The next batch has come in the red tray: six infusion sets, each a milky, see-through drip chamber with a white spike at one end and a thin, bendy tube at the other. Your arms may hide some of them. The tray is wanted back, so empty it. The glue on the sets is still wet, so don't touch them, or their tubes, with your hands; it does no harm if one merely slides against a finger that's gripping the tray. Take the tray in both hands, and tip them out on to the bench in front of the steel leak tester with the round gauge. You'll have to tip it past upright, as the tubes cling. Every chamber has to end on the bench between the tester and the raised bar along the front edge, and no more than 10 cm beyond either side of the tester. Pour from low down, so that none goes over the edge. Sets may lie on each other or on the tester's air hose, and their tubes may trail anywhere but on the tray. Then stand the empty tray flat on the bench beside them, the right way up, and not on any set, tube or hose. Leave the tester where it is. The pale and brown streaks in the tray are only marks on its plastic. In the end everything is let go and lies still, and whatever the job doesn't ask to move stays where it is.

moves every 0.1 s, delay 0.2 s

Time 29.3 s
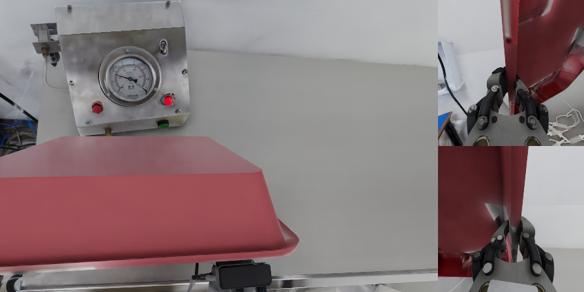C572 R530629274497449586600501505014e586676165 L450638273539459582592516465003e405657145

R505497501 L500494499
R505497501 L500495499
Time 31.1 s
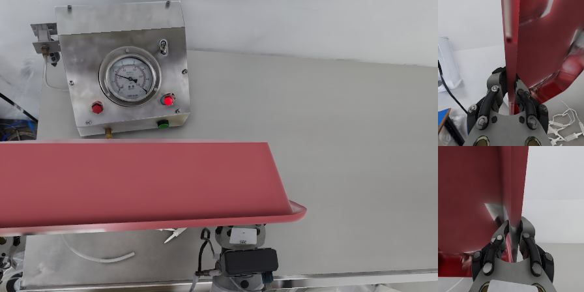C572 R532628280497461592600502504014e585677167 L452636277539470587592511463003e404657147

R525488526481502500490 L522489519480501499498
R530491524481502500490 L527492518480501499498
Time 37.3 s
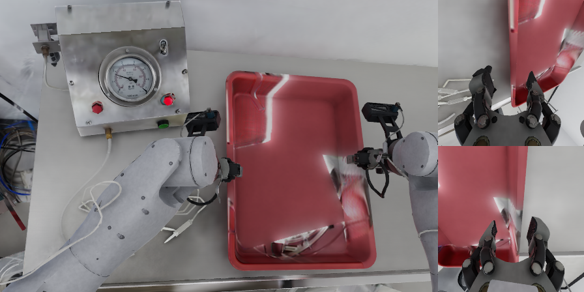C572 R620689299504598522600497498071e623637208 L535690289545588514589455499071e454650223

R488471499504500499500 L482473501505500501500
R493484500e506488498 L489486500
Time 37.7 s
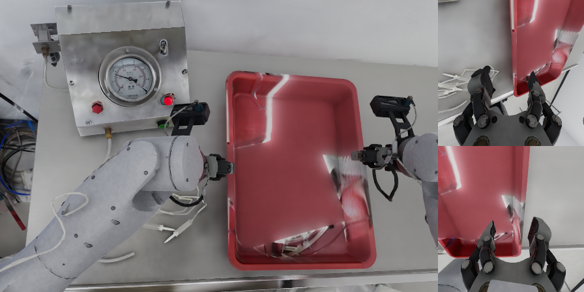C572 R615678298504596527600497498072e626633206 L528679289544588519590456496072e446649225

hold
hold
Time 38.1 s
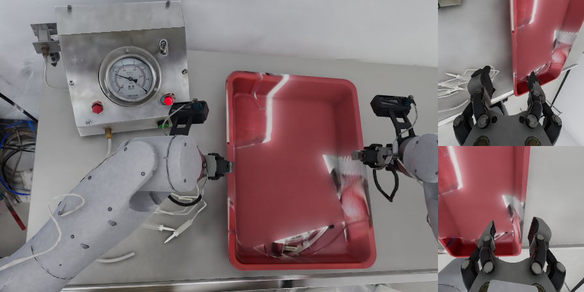C572 R615678298504596527600496498072e627632205 L528679290544588519590456496072e445648225

hold
hold
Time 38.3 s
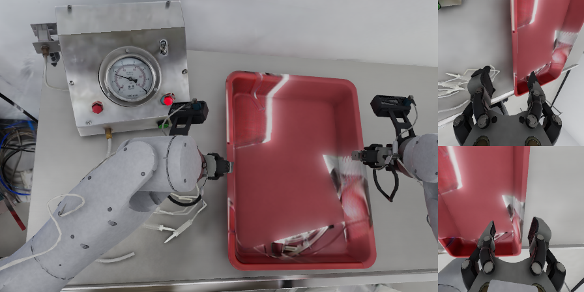C572 R615678298505596527600496498072e627632205 L528680290544588519590456496072e445648225

hold
hold
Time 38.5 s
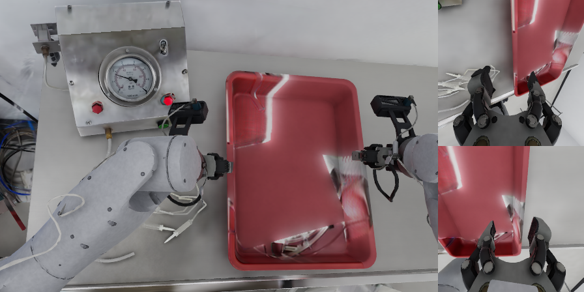C572 R615678298505596527600496498072e627632205 L528680290544588519590456496072e445648225

hold
hold
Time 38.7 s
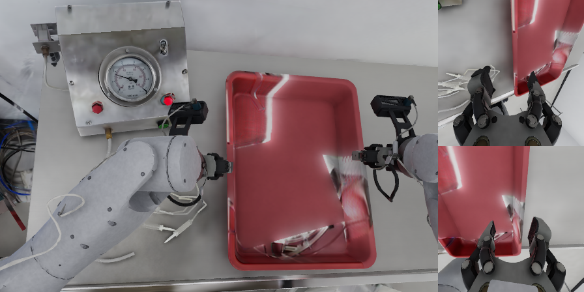C572 R615678298505596527600496498072e627632205 L528680290544588519590456496072e445648225

hold
hold
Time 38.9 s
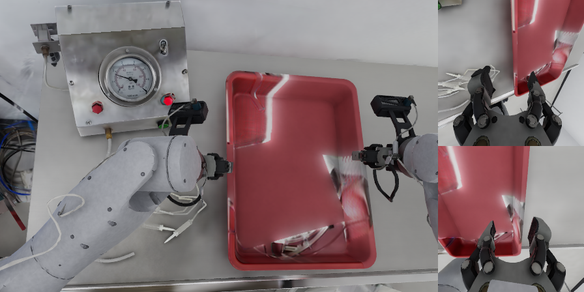C572 R615678298505596527600496498072e627632205 L528680290544588519590456496072e445648225

hold
hold
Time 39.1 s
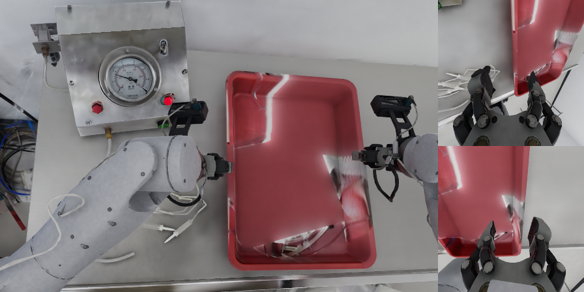C572 R615678298505596527600496498072e627632205 L528680290544588519590456496072e445648225

done
